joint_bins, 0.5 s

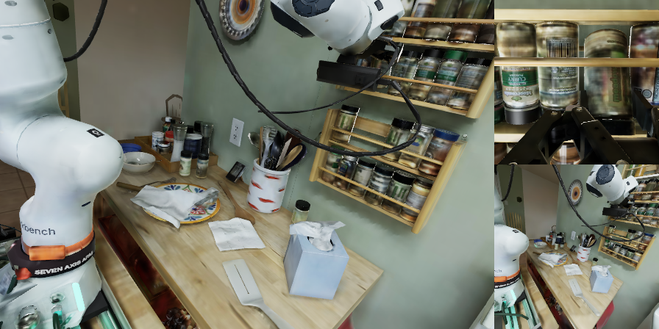R joints 25 -17 -39 -114 95 168 -107, 645 -230 567, 99 1 -16, -1 100 0, 48. Camera -81 -524 514, 69 63 -37, 71 -68 17

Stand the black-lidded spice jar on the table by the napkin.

84 101 163 102 15 117 236 24
